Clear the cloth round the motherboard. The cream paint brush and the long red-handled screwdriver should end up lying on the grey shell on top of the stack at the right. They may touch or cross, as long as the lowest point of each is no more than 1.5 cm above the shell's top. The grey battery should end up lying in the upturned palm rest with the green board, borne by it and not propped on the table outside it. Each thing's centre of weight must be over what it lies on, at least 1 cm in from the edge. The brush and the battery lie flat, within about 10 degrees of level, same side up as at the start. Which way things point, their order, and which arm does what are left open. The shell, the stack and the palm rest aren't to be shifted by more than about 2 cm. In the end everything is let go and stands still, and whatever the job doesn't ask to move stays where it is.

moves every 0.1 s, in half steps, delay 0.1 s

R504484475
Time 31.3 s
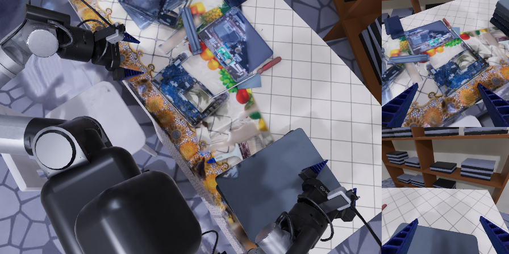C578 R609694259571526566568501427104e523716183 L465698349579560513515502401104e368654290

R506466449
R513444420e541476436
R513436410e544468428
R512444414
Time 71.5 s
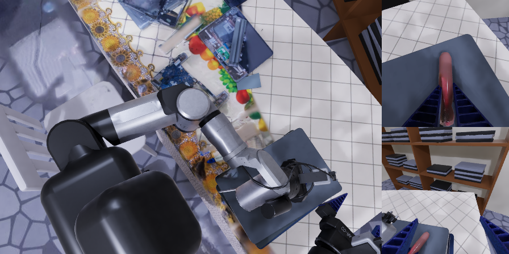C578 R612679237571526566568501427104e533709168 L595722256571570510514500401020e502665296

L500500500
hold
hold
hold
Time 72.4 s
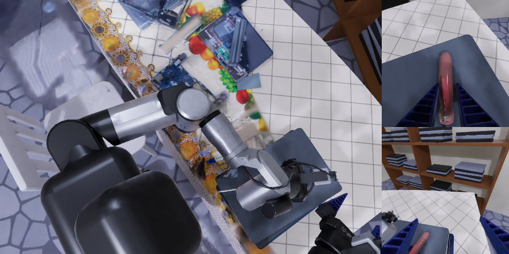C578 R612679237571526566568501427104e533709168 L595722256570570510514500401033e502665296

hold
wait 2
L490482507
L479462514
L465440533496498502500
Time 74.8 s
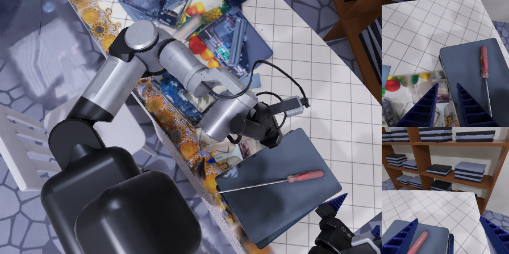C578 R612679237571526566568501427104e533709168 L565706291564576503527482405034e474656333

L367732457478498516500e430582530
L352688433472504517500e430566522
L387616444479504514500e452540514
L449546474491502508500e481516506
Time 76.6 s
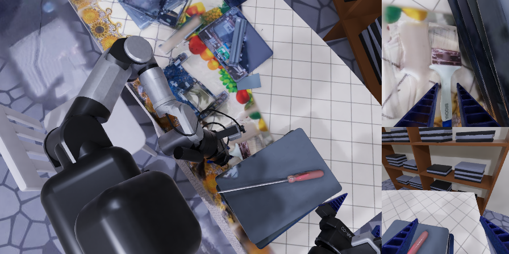C578 R612679237571526566568501427104e533709168 L540746280564577496529472409034e462677336

L499508494503498492500
L499506494503498492500
L499508494
L498510496
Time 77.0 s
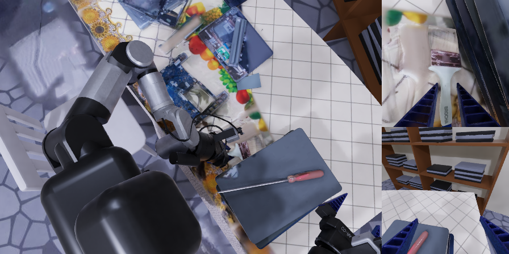C578 R612679237571526566568501427104e533709168 L540748279568573499529472408034e461680335

L500508500
L500508500
L500504497
L500504497
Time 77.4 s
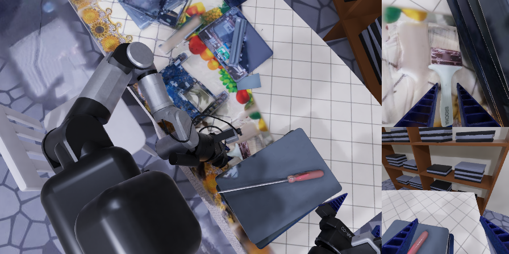C578 R612679237571526566568501427104e533709168 L540749279568574499529472408034e461681335

L501506498
L500508500
L498508499
L500504497
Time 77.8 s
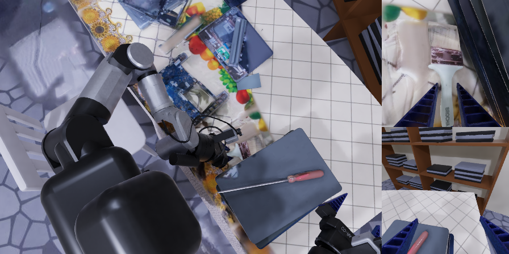C578 R612679237571526566568501427104e533709168 L540750279568573499529472408034e461682335

L500504497
L501506498
L501508498
L500508500
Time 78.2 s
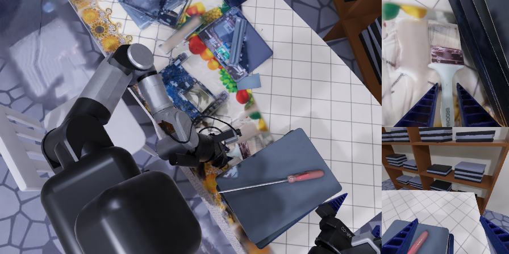C578 R612679237571526566568501427104e533709168 L540751279568573499529472408034e461682334

L500506500
L498506499
L500506497
L500508497
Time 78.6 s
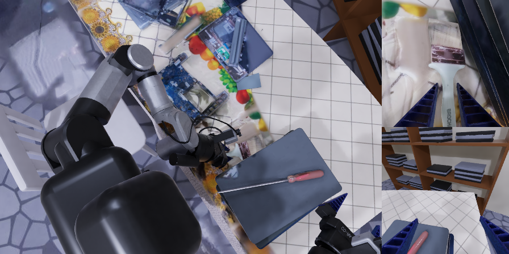C578 R612679237571526566568501427104e533709168 L540752279568573499529472408034e460683334

L500500500
L500500500
hold
hold
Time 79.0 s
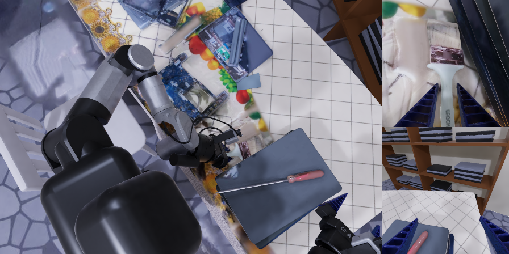C578 R612679237571526566568501427104e533709168 L540752279568573499529472408034e461683334

L500502500501500498488
L500504500501500498488
L500504500500500500471
L500500500500500500477
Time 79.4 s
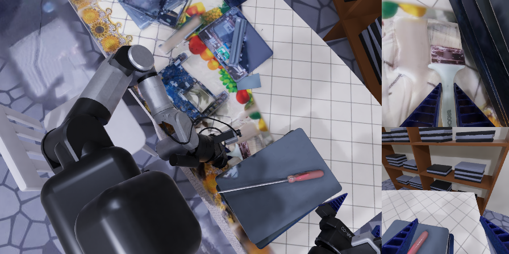C578 R612679237571526566568501427104e533709168 L540752279568573499528472408022e460683334

L500500500500500500479
L500500500500500500479
L500500500500500500479
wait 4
L492486514
L484470531
L485438544
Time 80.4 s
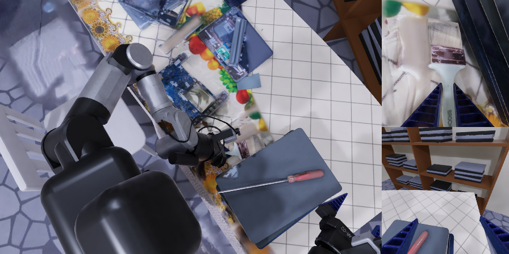C578 R612679237571526566568501427104e533709168 L538751282567574499529473408022e458679337

L488414546
L502400537500500497490
L509396527
L521390518
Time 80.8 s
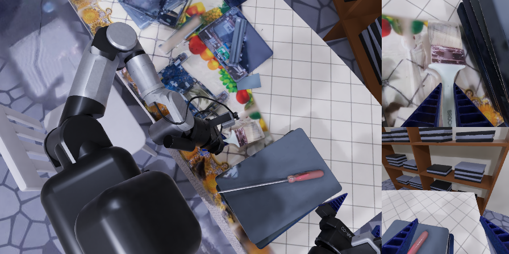C578 R612679237571526566568501427104e533709168 L536733290566575499530472409022e453665342

L523392513
L525404507502500494490
L526420505
L514456501
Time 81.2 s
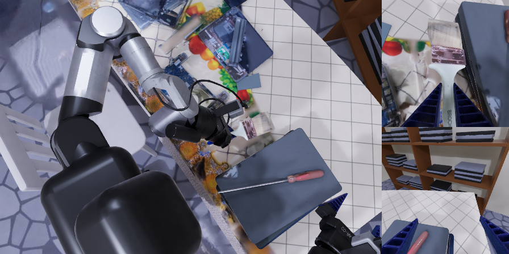C578 R612679237571526566568501427104e533709168 L539716291567574499530472409022e453654343

L509480504
L503496502
L502496501
L503496500
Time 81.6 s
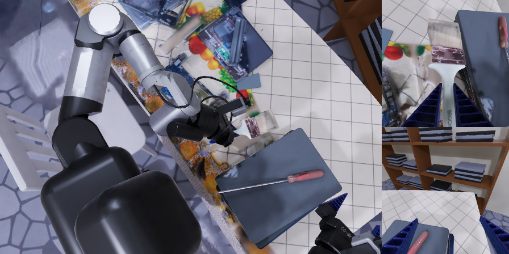C578 R612679237571526566568501427104e533709168 L540713292568574500530472409022e453652343

L503496500
L503496500
L503496500
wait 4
L506502495e510504497
L524504481e537518491
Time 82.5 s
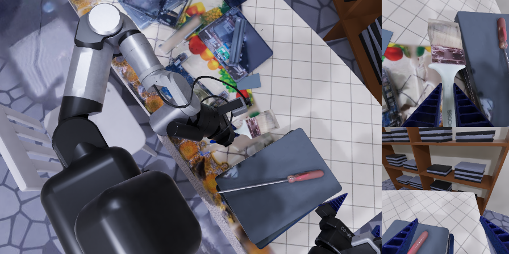C578 R612679237571526566568501427104e533709168 L541713292568573500529472408022e457653342

L546510459e568534476
L560512437e592546462
L562514424498498499490e600550448
L557514415498496499490e597548435
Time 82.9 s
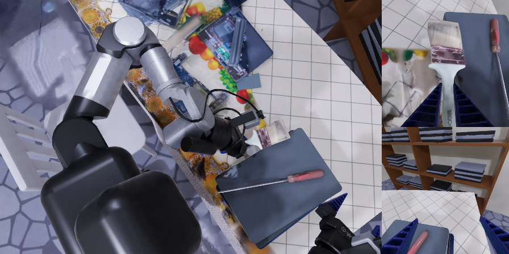C578 R612679237571526566568501427104e533709168 L550715282568573500530473408022e468659337

L546512417e586542430
L532512429500498503490e564532438
L518508456e539520459
L508502483e514506485
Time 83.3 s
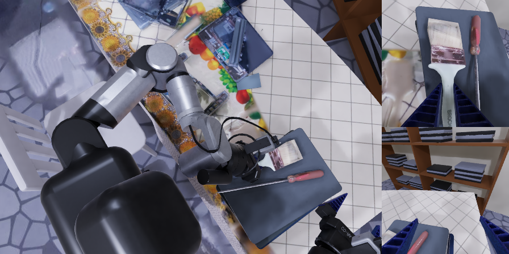C578 R612679237571526566568501427104e533709168 L559718265568574501531473409022e484667325

hold
hold
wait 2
L497504500
L497506500
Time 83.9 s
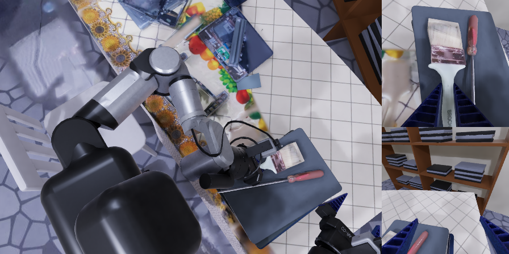C578 R612679237571526566568501427104e533709168 L559718265568573501532472409022e485668323

L499508502
L500510500
L498510499
L498510499
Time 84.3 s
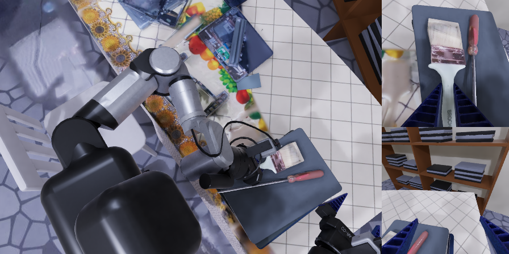C578 R612679237571526566568501427104e533709168 L559719265568573502532473409022e485668323

L498510499
L498510499
L498512499
L498510499
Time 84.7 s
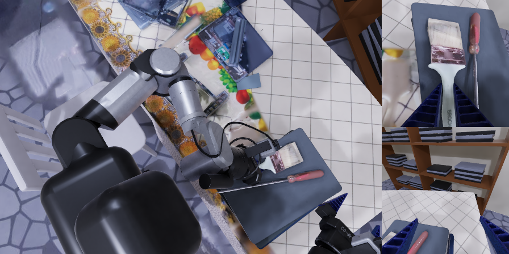C578 R612679237571526566568501427104e533709168 L559720265568573502531473409022e485669323

L498510499
L498510499
L498512499
L498510499
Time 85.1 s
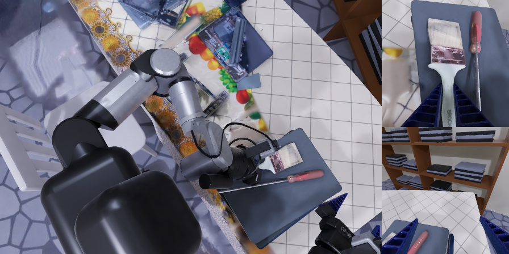C578 R612679237571526566568501427104e533709168 L560721265568573502531473409021e485670323

L497510500
L497512500
L497512500
L497510500
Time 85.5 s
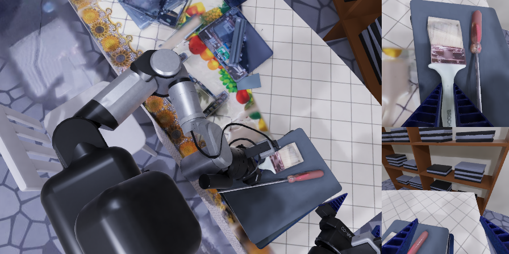C578 R612679237571526566568501427104e533709168 L560722265569573501531472409021e485670323

L500500500500500500490
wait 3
L500502500500500500515
L500502500500500500515
L500502500500500500512
hold
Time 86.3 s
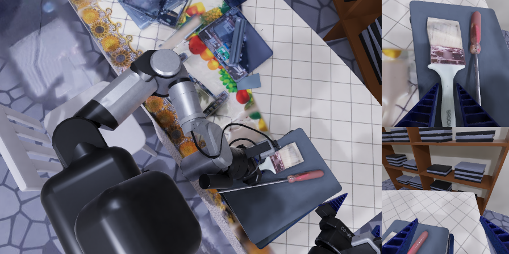C578 R612679237571526566568501427104e533709168 L560722265569572501531472409033e485670323

hold
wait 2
L489480504
L482456507499500504500
L476424522
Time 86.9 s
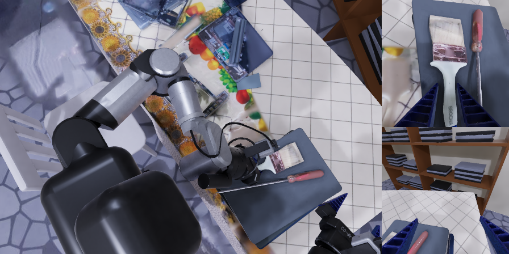C578 R612679237571526566568501427104e533709168 L557719266566575501532473409034e483667325

L471404538
L471416541
L478430536
L490460520
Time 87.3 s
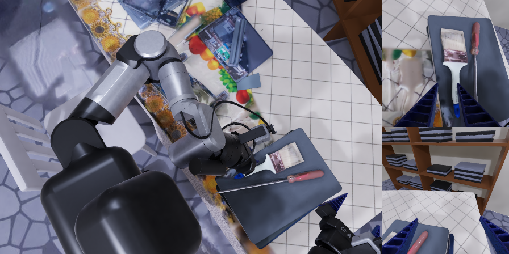C578 R612679237571526566568501427104e533709168 L551704274566575501532473409034e479660330

L501482506
L501494498
L501494498
L503494500
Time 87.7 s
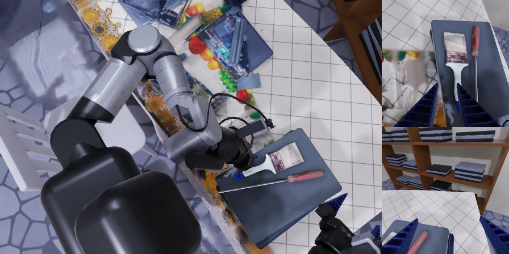C578 R612679237571526566568501427104e533709168 L550703275567574501532473409034e477658332

L503494500
L503494500
L501496498
hold
hold
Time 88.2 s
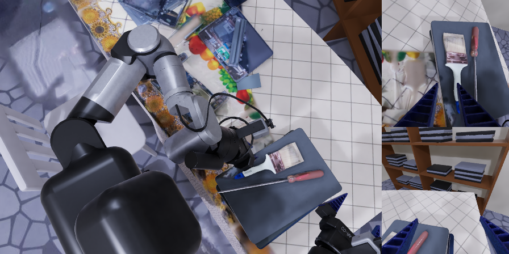C578 R612679237571526566568501427104e533709168 L551702275567574501532473409034e477658332

hold
hold
hold
hold
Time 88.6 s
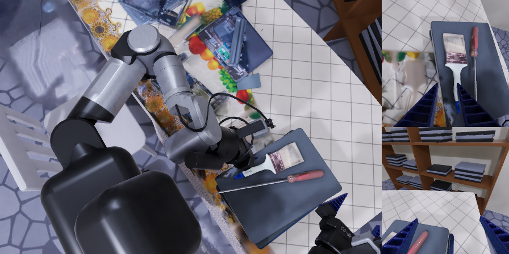C578 R612679237571526566568501427104e533709168 L551702275567574501532473409034e477658332

hold
hold
hold
hold
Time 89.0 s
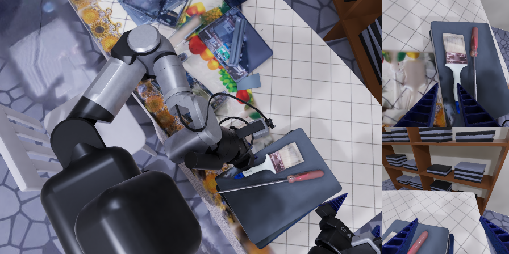C578 R612679237571526566568501427104e533709168 L551702275567574501532473409034e477658332

hold
hold
hold
hold
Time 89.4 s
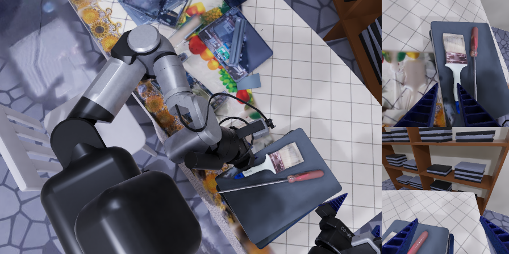C578 R612679237571526566568501427104e533709168 L551702275567574501532473409034e477658332

done
